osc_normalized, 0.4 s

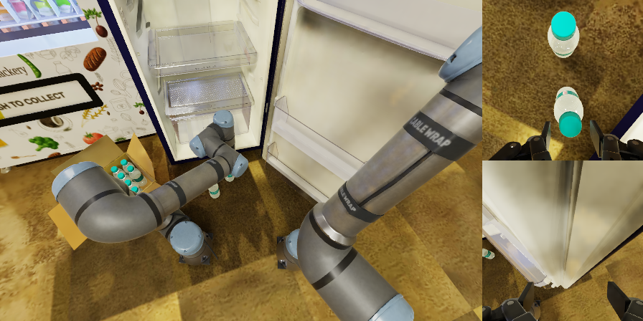R 151 -451 723, 48 1 -88, -1 -100 -2, 88. L 374 96 168, -1 0 -100, 61 79 0, 52. Camera -179 -5 1087, 52 4 -85, 5 -100 -1

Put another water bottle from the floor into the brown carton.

[0.000, 0.000, 0.000, 0.000, 0.000, 0.000, -1.00, 0.001, 0.002, -0.016, 0.000, 0.000, 0.000, 0.54]
